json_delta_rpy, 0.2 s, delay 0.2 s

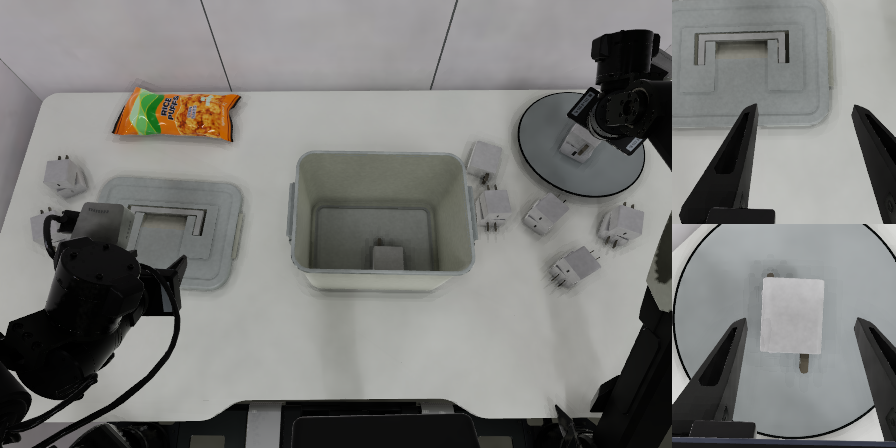R 496 -408 99, 48 -44 -76, -68 -74 0, 68. L 236 249 174, 71 -4 -71, -7 -100 0, 61. Camera 77 27 673, 38 0 -92, 0 -100 0

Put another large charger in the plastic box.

{"right": {"position": {"x": 2.5, "y": 0.4, "z": -9.3}, "rotation": {"roll": 0.5, "pitch": 1.1, "yaw": -0.2}, "grip": 0.32}}
